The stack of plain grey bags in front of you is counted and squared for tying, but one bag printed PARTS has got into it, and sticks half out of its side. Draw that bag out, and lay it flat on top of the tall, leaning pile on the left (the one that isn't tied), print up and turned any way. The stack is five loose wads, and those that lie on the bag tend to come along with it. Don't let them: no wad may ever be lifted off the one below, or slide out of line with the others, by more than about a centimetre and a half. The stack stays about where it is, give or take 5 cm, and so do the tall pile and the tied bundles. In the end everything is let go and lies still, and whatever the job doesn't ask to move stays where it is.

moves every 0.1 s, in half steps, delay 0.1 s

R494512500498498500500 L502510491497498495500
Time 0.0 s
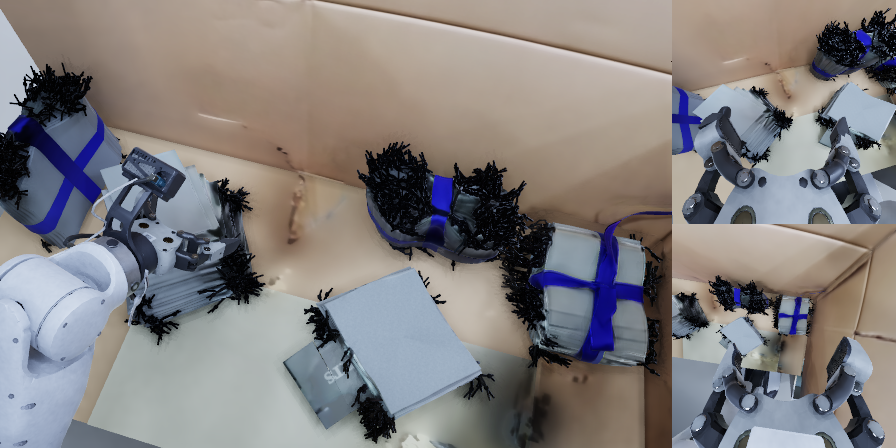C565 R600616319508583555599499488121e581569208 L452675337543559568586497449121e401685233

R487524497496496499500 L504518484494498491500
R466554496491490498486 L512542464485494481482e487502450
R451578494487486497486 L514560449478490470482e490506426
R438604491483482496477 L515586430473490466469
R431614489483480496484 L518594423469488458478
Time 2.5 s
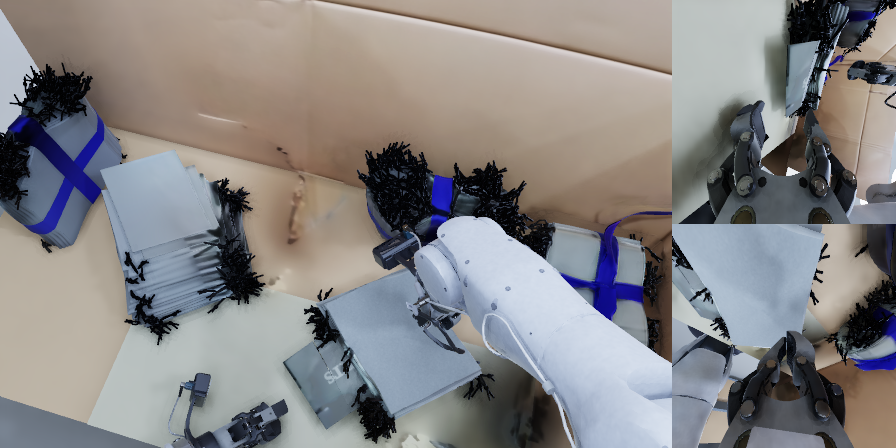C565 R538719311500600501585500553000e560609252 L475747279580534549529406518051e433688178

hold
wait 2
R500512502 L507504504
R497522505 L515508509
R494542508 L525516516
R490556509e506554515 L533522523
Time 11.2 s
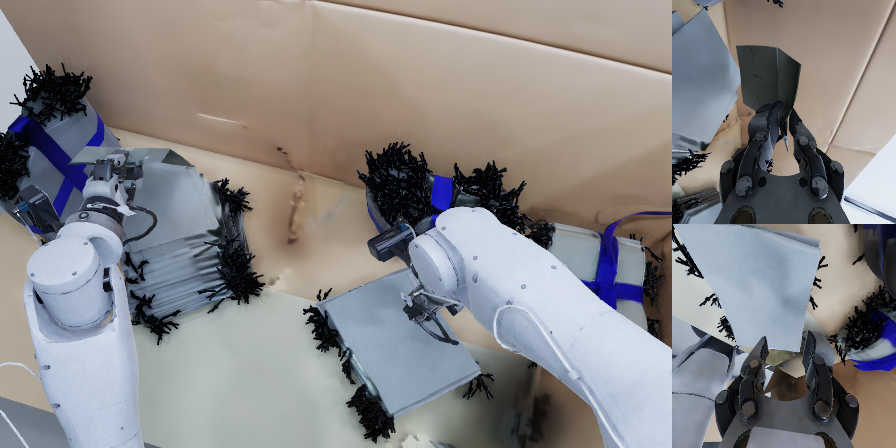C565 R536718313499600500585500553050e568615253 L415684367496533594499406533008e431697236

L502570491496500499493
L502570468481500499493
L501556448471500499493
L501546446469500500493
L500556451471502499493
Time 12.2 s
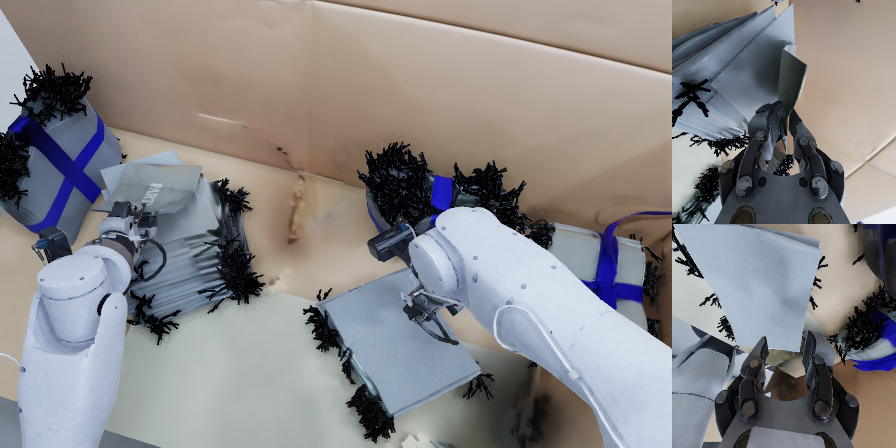C565 R536718313499600500585500552050e568615253 L417707354498562579495421562008e410691229

L493556487474500504493
L500532498486500502493
L502510500494500500540
L498498500498500500540
L498494500500500500540e480482503
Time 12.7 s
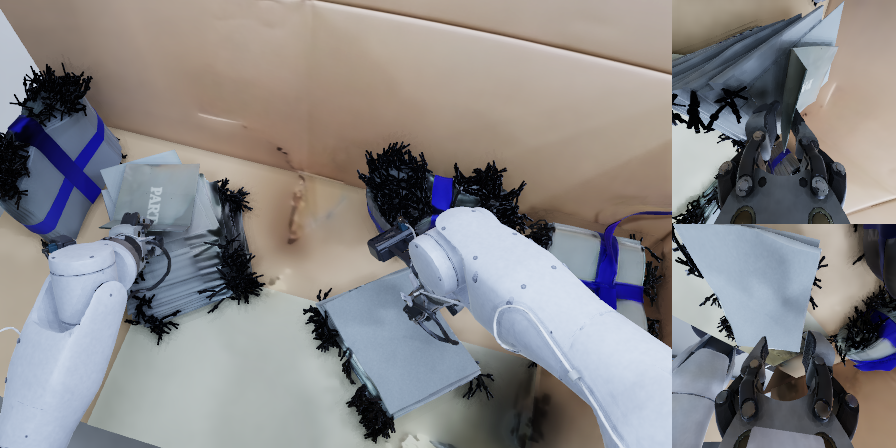C565 R536718313499600500585500552050e568615253 L416717351497574567497433574024e399683233

L500498500500500500521e482484502
L500502498500500502507
L501502498
hold
hold
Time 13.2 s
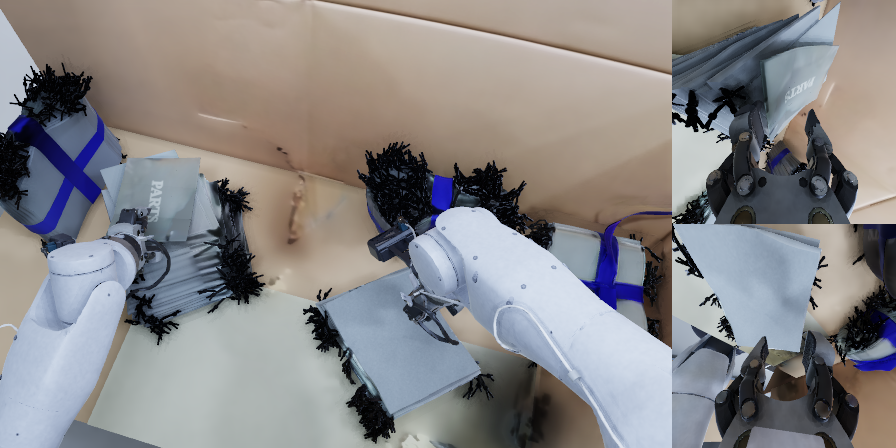C565 R536718313499600500585500552050e568615253 L416717351497574567497433574054e397681233

hold
hold
L499498490
L499496480
L501490465502502500500e469478469
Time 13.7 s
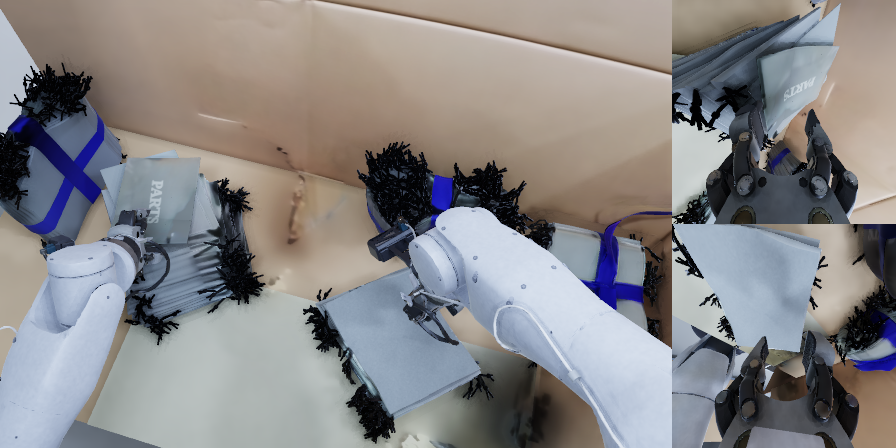C565 R536718313499600500585500552050e568615253 L416716350497574567497433574054e396681231

L503484454e458468457
L497470449513506503500
L500456452523508502500
L498458453523510502500
L499456457525510500500e467452426
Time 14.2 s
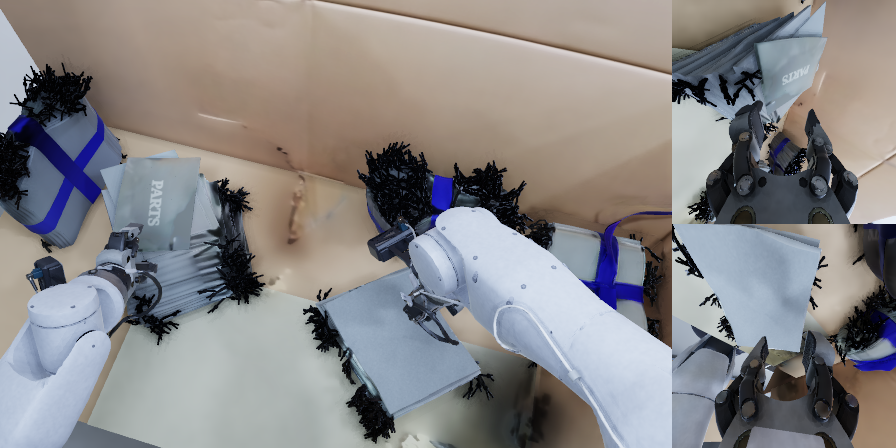C565 R536718313499600500585500552050e568615253 L417708340501565576500424565054e389675218

L497472466517506502500e474458447
L498486476509504504500
L499494490
hold
hold
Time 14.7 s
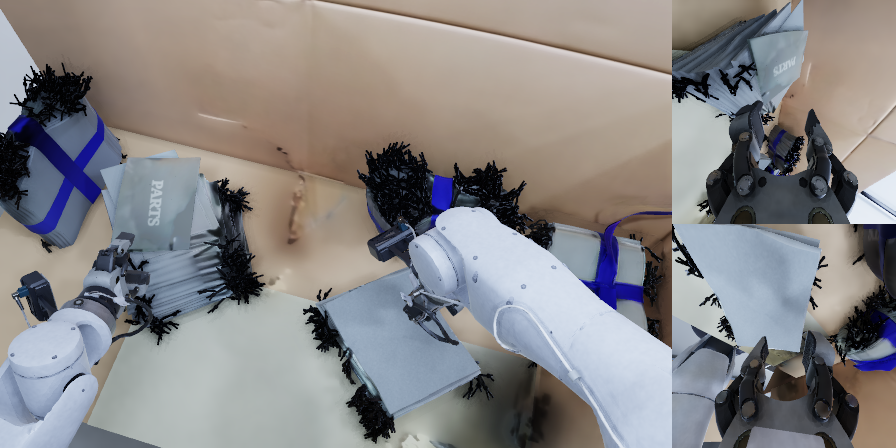C565 R536718313499600500585500552050e568615253 L417703334504556583502417556054e385669208

hold
hold
hold
hold
hold
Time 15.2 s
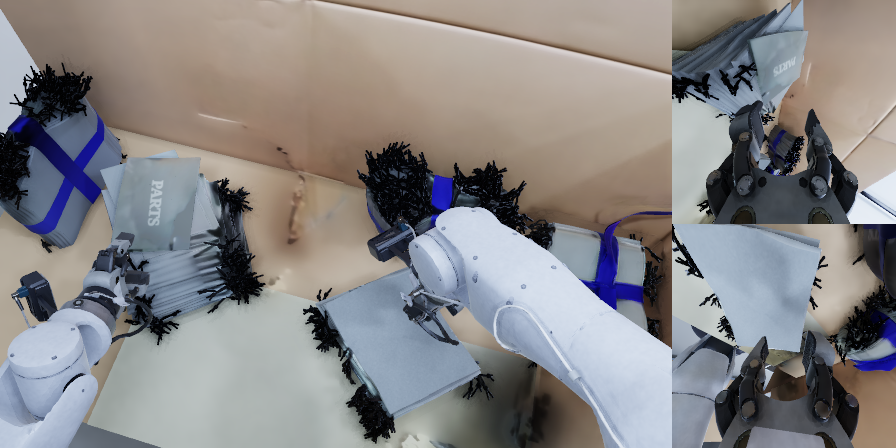C565 R536718313499600500585500552050e568615253 L417702334504555583502417555054e385669207

hold
hold
hold
hold
hold
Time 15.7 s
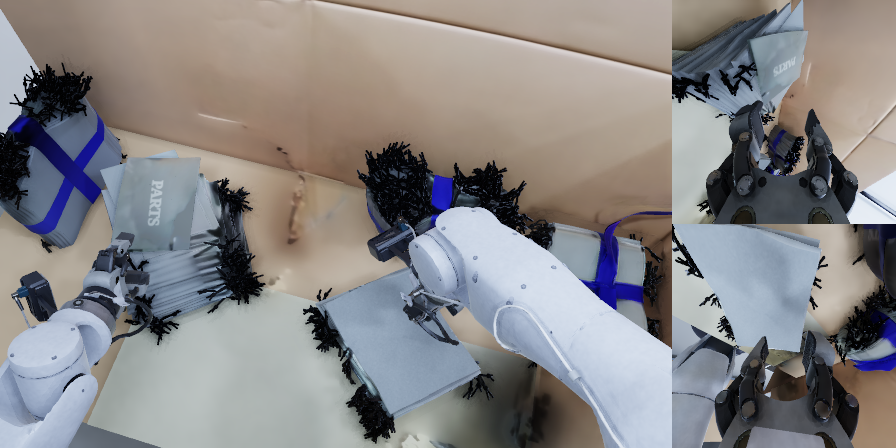C565 R536718313499600500585500552050e568615253 L417702334504555583502417555054e385669207

hold
hold
hold
hold
hold
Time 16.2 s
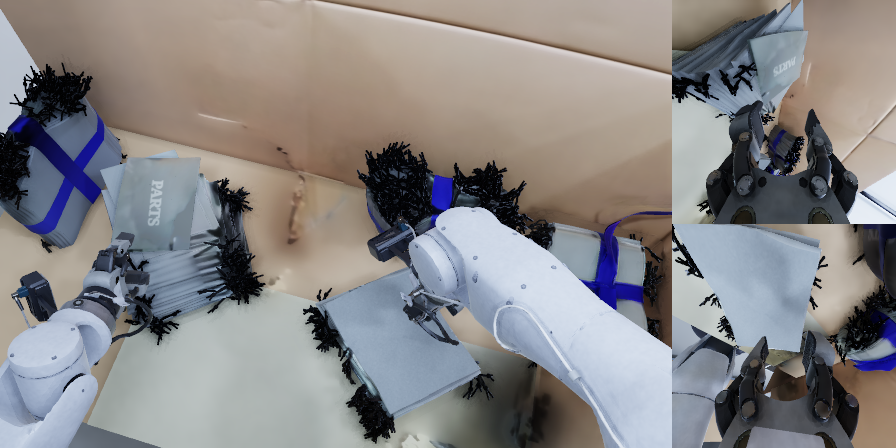C565 R536718313499600500585500552050e568615253 L417702334504555583502417555054e385669207

done
